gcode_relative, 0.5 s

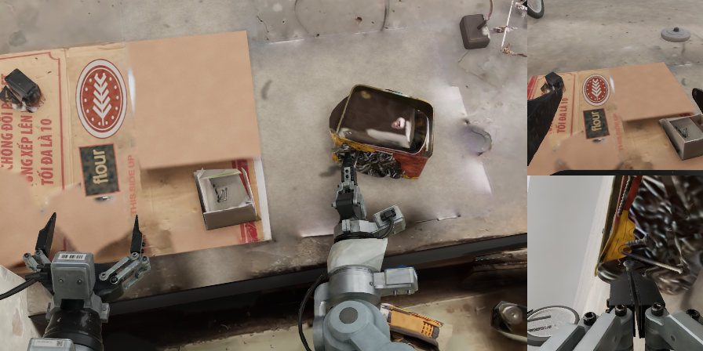R 534 -147 63, 98 -16 -13, -18 -31 -93, 3. L 418 223 263, 95 -13 -28, -15 -99 -4, 101. Camera 108 53 1078, 38 -5 -92, -14 -99 0

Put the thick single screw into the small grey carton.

T1 G91 G1 X-17.6 Y18.7 Z1.8 A-0.7 B3.4 C2.6 S0.0
